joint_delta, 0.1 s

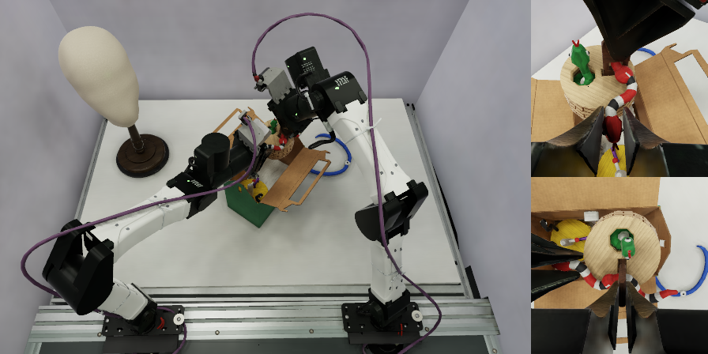R joints 29 118 140 -76 -10 -20, 402 -59 287, 42 44 -79, 78 -62 7, 7. L joints -39 86 60 16 7 8, 367 -12 255, 69 -71 -17, -73 -67 -13, 20. Camera -154 3 952, 53 -1 -85, -1 -100 1

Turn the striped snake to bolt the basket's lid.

R499496496498493498493 L546506481570625529497
